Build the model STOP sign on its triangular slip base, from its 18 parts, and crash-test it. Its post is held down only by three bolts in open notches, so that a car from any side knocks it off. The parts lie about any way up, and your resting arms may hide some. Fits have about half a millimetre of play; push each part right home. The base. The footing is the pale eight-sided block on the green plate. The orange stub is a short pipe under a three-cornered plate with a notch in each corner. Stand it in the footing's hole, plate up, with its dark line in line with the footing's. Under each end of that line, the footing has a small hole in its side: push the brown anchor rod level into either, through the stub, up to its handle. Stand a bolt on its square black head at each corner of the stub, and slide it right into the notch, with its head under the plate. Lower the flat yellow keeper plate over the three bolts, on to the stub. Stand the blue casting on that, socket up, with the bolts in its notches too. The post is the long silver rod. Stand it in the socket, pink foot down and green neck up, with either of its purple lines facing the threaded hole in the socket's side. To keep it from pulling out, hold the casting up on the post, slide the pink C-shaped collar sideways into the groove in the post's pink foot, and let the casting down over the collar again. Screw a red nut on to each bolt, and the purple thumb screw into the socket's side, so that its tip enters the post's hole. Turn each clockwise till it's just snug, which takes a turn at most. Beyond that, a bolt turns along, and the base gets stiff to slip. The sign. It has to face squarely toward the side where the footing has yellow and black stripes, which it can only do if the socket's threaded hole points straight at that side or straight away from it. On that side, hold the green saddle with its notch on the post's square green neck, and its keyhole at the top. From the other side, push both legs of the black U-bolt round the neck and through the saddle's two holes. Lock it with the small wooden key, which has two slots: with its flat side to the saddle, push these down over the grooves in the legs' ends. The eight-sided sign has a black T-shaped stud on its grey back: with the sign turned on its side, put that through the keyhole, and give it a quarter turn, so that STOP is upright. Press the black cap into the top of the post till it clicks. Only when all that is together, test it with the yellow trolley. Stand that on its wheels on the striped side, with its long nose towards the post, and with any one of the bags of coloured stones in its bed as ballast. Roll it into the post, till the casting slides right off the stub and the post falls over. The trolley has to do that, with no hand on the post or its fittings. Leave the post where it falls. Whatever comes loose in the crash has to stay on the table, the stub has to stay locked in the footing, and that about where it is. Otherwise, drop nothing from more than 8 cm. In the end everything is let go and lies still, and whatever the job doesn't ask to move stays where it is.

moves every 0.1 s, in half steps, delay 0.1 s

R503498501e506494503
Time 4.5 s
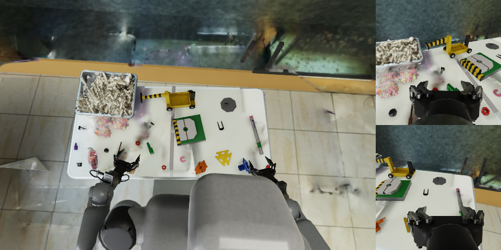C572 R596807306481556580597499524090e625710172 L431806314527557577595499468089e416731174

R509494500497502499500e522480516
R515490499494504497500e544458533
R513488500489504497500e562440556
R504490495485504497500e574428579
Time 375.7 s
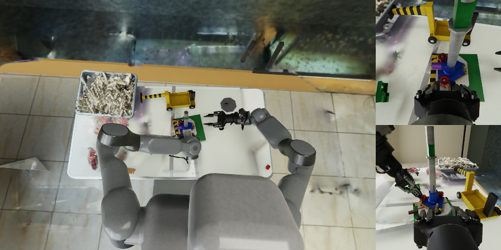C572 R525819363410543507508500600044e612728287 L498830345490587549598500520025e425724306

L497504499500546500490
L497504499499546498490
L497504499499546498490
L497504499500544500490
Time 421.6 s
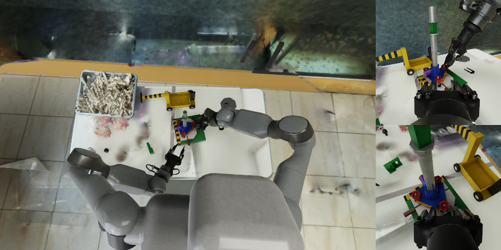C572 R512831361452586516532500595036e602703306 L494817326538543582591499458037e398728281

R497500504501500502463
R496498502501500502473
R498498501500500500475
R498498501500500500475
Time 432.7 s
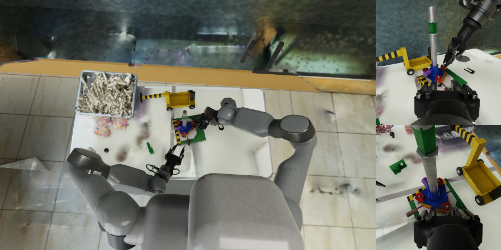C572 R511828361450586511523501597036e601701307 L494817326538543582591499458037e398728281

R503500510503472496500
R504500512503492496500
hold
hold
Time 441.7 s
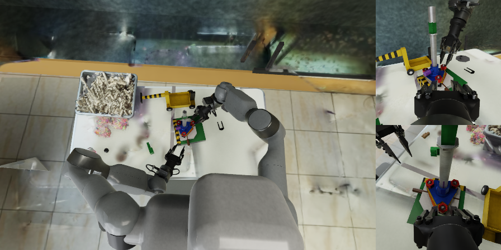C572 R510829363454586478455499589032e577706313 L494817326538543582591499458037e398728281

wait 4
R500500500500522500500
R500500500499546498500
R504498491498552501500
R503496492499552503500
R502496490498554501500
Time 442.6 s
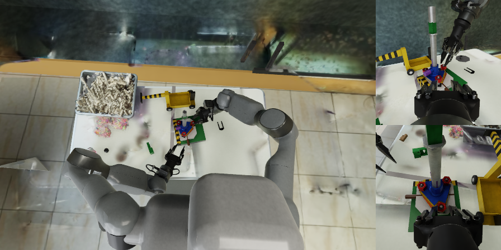C572 R510830365451587494485498599032e587702312 L494817326538543582591499458037e398728281

R497496490496554502500
R494496489497552504500
R497498490499554503500
R495502487497554504500
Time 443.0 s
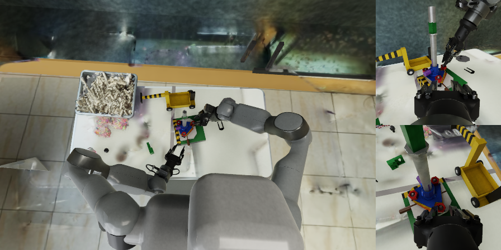C572 R512829365452587514526498597032e598701308 L494817326538543582591499458037e398728281

R493502486497554504500
R493506486497530504500
R490508485497506504500
R499508498
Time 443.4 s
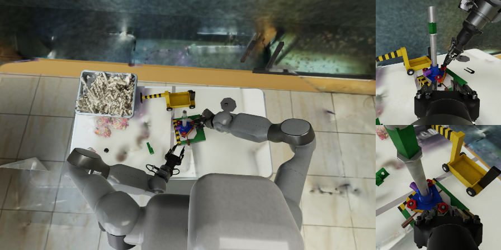C572 R512830363457586526552500586032e604706304 L494817326538543582591499458037e398728281

R498504501
R497502499500500500468
R496502502500500500468
R496500502500500500474
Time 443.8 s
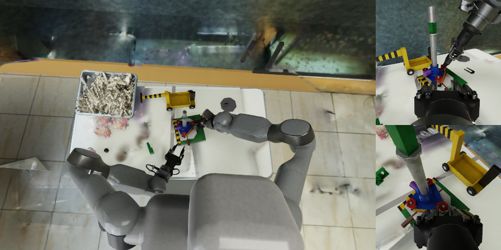C572 R512831363457586526552500586026e604706304 L494817326538543582591499458037e398728281

R496500500500500500474
R497500499500500500474
R497500499500486500490
R497500499500470500490
R498500501500464500490
R498500501500466500490
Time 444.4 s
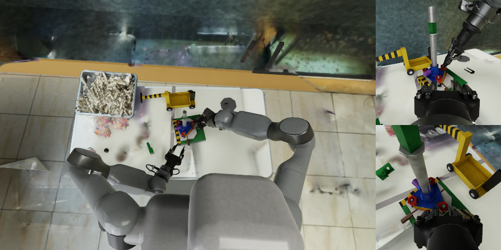C572 R512831363454586520540500592026e602704305 L494817326538543582591499458037e398728281

R498500501502466499490
R498500501502464499490
R498500501500464500490
R499500503500466500490
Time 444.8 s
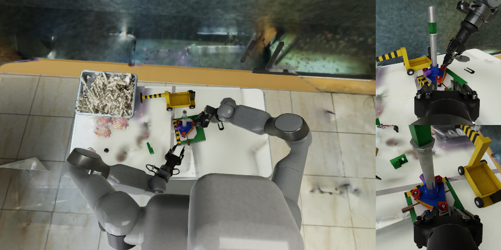C572 R511831363450586508516500599026e597702308 L494817326538543582591499458037e398728281

R499500503502466499490
R499498503502464499490
R497498504502464499490
R498500505502466499490
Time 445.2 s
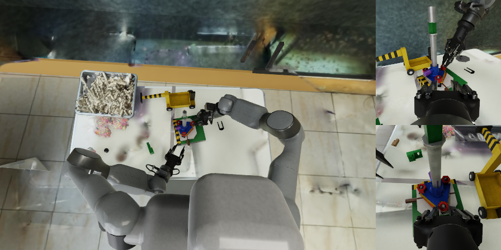C572 R511830363449586495490499600026e591702311 L494817326538543582591499458037e398728281

R498502505502466499490
R498502505502466499490
R498500505502466499490
R497500504501466497490
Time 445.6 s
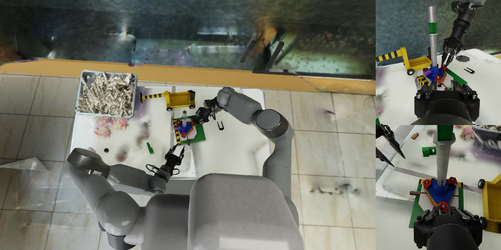C572 R510830363452586483466499594026e582705312 L494817326538543582591499458037e398728281

R496500505501480497490
R496502505e492514497
Re505508497
hold
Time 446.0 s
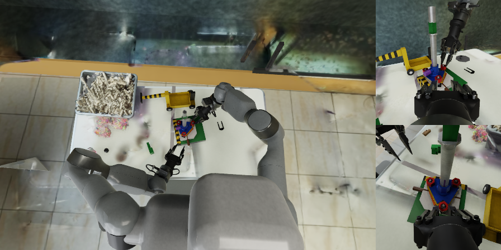C572 R510831363456587478454499589026e576708313 L494817326538543582591499458037e398728281

R498498501499502503514
R498498501501502502506
R501500502500500500505
hold
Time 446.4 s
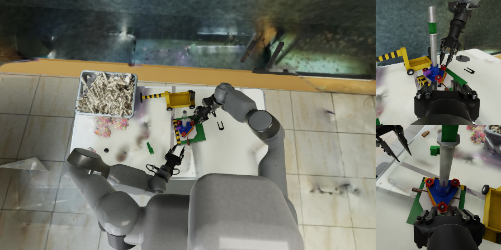C572 R509830363454586478455499589033e577709312 L494817326538543582591499458037e398728281

hold
R496500497
R498494496
R499488498
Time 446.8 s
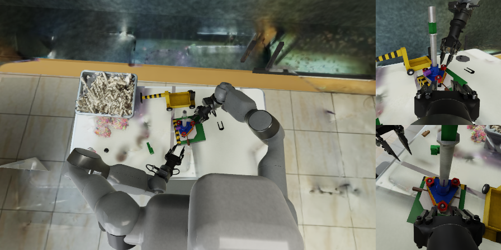C572 R510830363455586478455499589033e577708312 L494817326538543582591499458037e398728281

R502486504
R504488507
R502494504
R504496503
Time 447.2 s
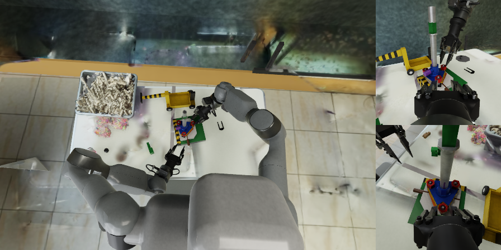C572 R509829363455586478455499589033e577707313 L494817326538543582591499458037e398728281

R504498503
R503498505
R502498504
R502498504e508504498
hold
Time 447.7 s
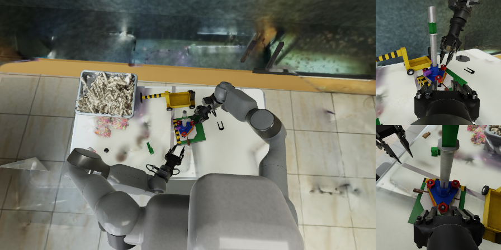C572 R509828363455586478455499589033e578707313 L494817326538543582591499458037e398728281

hold
R504502498
R504502500
hold
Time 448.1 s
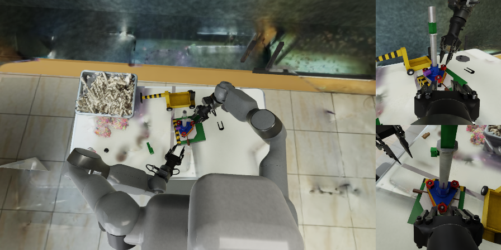C572 R509828363455586478455499589033e578707313 L494817326538543582591499458037e398728281

hold
hold
hold
R500500500500524500500
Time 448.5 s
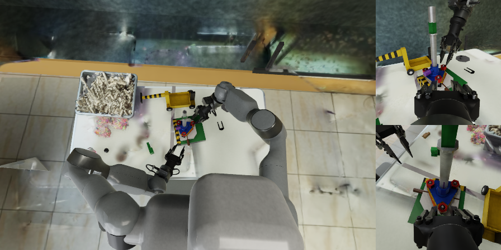C572 R510828363455586478455499589033e580707312 L494817326538543582591499458037e398728281

R500502500500546500500
R504498491499552503500
R503494492499554503500
R502494490499554503500
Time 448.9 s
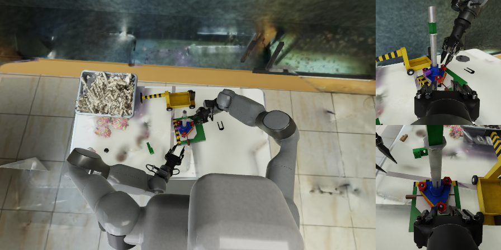C572 R510829365451587494486498599033e590705310 L494817326538543582591499458037e398728281

R497494490499554503500
R497496490497554504500
R494500485497552504500
R497502486496554502500
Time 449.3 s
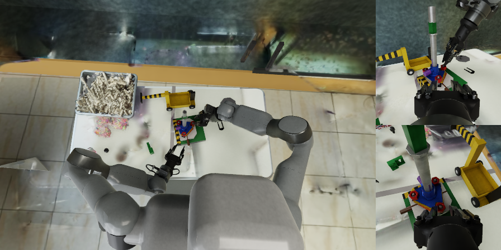C572 R512829365452586515526498596033e602705305 L494817326538543582591499458037e398728281

R494500483496554502500
R492500484499554503500
R490502485499552503500
R489506483497528504500e496516497
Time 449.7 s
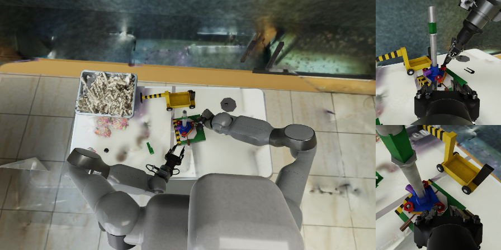C572 R513829364462586533563498578033e607712300 L494817326538543582591499458037e398728281

R489508488497506504500e489494510
R497504499
R497502504
R496500502502500499467
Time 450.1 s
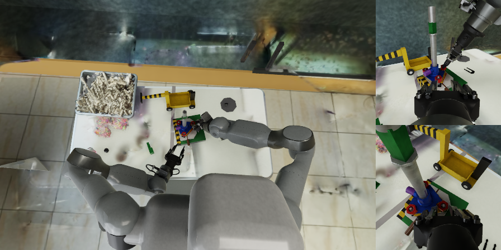C572 R513831362463586534568500573033e606713300 L494817326538543582591499458037e398728281

R498500501502500499467
R496500497500500500476
R495500496500500500476
R496498497500500500476
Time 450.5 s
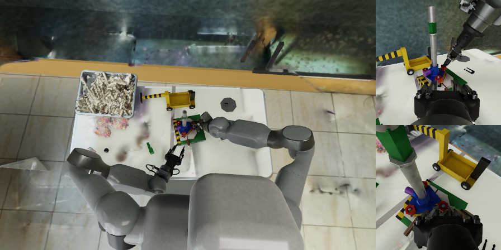C572 R513831363464586535569500573025e606713300 L494817326538543582591499458037e398728281

R497500499500484500490
R500502500500470500490
R504502503500464500490
R503502501500464500490e482464523
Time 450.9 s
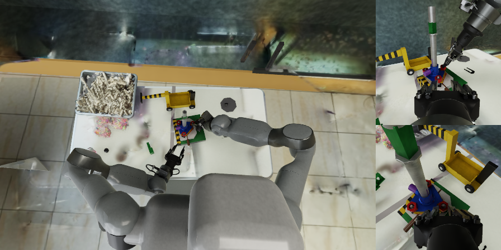C572 R512831362458586529558500582025e606710301 L494817326538543582591499458037e398728281

R503502501501464497490e478466523
R503502501501464497490
R501502502501464497490
R502502504501464497490
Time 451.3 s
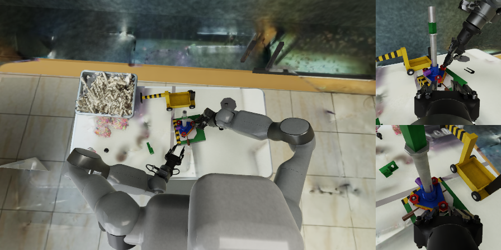C572 R511831362452586518534500594025e602705305 L494817326538543582591499458037e398728281

R501502502500464500490
R501502502500466500490
R502502504501466497490
R502502504501464497490
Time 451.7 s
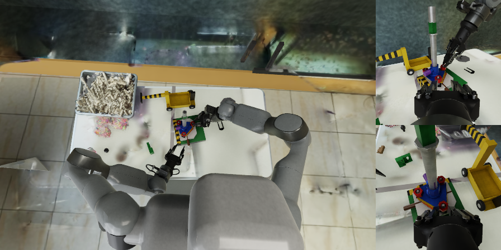C572 R511830362449586505509500600025e597703308 L494817326538543582591499458037e398728281

R500502504502464499490
R500502504502464499490
R500502504502464499490
R498502505502466499490
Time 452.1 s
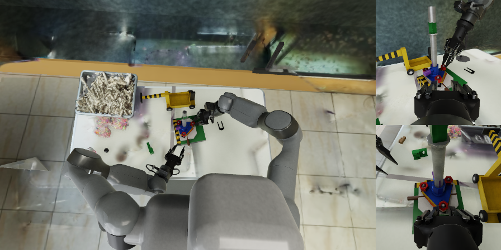C572 R511830362450586492482499598025e589703311 L494817326538543582591499458037e398728281

R498502505502466499490
R498502505502466499490
R497502506502480499490
R497502506
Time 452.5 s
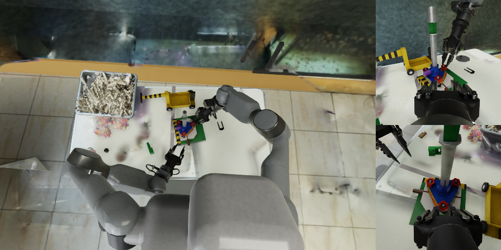C572 R510830362453586480459499591025e581706312 L494817326538543582591499458037e398728281

hold
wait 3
R499502503500500500514
R499502503500500500508
R498500501500500500506
